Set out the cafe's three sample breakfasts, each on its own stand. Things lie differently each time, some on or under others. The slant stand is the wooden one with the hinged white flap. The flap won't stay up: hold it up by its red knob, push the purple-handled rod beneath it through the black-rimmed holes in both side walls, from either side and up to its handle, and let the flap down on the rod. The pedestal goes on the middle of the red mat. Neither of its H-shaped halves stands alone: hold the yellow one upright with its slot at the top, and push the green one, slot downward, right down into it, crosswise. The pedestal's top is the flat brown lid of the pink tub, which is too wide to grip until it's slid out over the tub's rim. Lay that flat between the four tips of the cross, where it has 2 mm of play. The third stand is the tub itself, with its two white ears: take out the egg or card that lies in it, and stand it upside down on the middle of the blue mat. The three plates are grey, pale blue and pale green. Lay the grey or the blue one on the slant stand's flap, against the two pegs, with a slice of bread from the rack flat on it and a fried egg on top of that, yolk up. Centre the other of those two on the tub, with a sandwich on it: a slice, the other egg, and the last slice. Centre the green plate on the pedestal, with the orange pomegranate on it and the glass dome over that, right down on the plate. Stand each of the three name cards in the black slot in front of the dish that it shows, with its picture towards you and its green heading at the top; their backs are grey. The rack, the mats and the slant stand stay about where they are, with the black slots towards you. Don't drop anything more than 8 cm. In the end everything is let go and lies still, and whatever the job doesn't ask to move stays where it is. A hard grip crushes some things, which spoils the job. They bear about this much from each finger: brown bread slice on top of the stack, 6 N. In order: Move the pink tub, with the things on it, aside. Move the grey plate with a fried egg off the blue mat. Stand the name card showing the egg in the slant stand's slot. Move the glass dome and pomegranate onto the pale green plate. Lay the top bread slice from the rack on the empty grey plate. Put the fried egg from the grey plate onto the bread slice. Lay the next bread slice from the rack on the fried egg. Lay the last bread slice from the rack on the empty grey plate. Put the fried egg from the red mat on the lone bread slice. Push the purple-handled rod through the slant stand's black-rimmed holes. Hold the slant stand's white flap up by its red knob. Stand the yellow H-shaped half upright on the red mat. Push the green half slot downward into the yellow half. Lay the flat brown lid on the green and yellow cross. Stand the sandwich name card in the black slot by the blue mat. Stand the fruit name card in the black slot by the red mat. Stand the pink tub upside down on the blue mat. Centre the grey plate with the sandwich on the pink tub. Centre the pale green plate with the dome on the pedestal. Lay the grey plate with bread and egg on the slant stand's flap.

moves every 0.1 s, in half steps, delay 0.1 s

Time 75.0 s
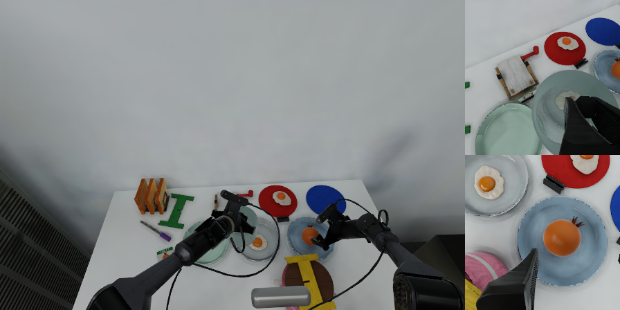C546 R578717361466586538574499568097 L503687359533570563589499454022

R481520505498488499500 L406510500498478503490
R489504501 L406510500498480503490
R491500498 L404512499498478503490
R491500498 L404512499498478503490
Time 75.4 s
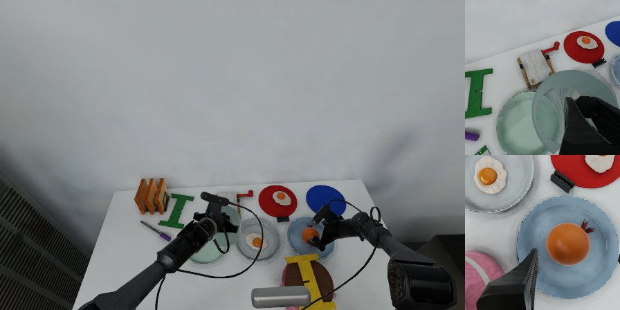C546 R576721362465587535570499572097 L488686359525570567594499465022

R491500495 L408514497496480502490
R492500497 L408514497496480502490
R495500496 L408514497495480503490
R497500498 L408514497496480502490
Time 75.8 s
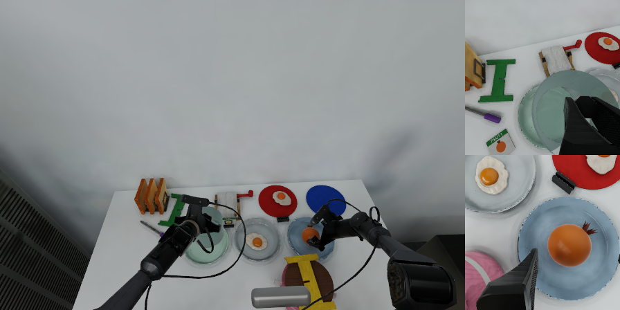C546 R575721362465587535569499573097 L472686358517570570597499477022

L410514495496480502490
L408516494496480502490
L410514495496480502490
L408514497496480502490
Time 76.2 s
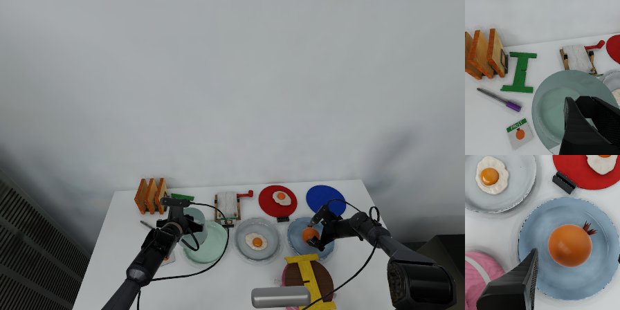C546 R575721362465587535569499573097 L457686357508570571599500488022

L410514495496480502490
L410516495496480502490
L410518495497480500490
L411518497497480500490
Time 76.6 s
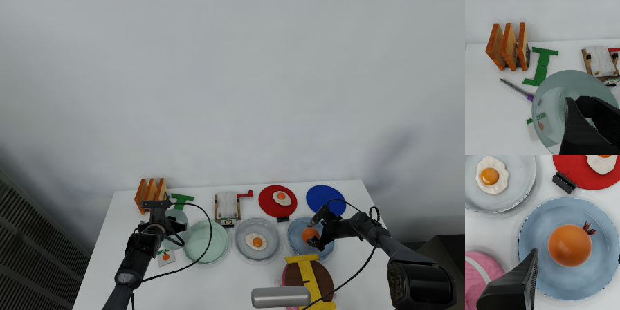C546 R575721362465587535569499573097 L442687356499570571600501500022

L416516498497482500490
L440514499496488499490
L450518499497490498490
L457520500497490498490
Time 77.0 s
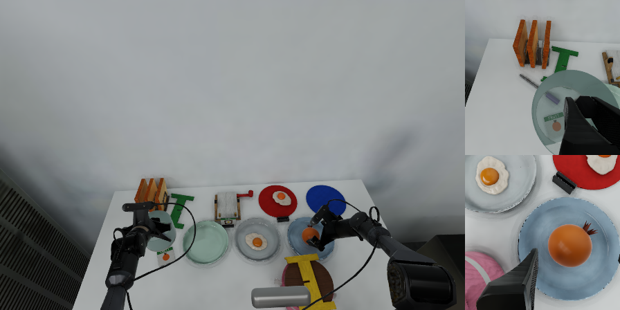C546 R575721362465587535569499573097 L430687356492570571600501510022

L459522501496490499490
L462524500494492498490
L466526501494492498490
L473526502494494498490
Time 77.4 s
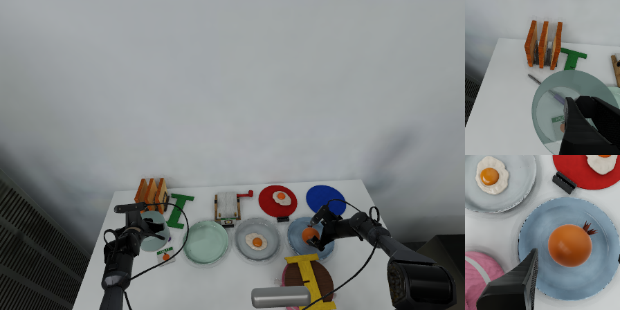C546 R575721362465587535569499573097 L424687355489569572599501514022

L478526503492494497490
L479526501492496497490
L478526503494496495490
L479524501495496496490
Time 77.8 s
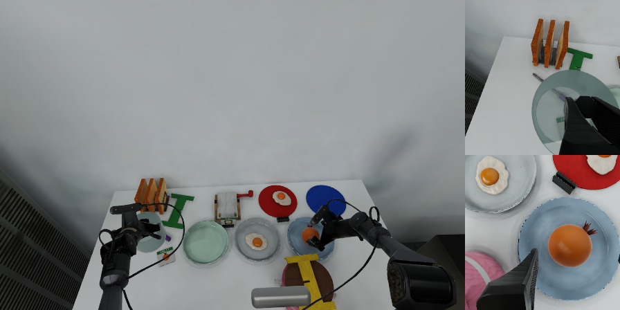C546 R575721362465587535569499573097 L421688355487569571599501516022

L486522502495496496490
L490522503495496496490
L495522503492498497490
L495522503492498497490
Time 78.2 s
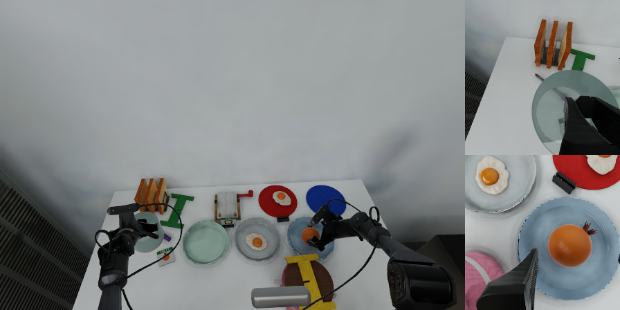C546 R575721362465587535569499573097 L419688355487569571598501517022

L496522502492498497490
L496520502492498497490
L496516502
L497510500
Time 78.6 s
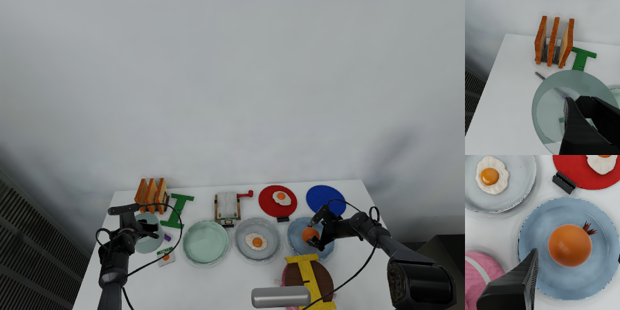C546 R575721362465587535569499573097 L419690355487570570598501518022

L497504500
hold
hold
hold
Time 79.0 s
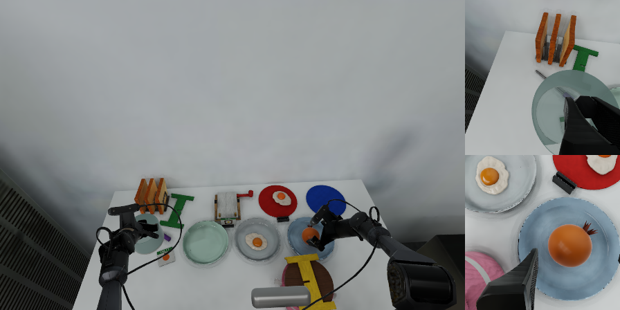C546 R575721362465587535569499573097 L418691355487571569598500518022

hold
hold
R493522505
R487544510
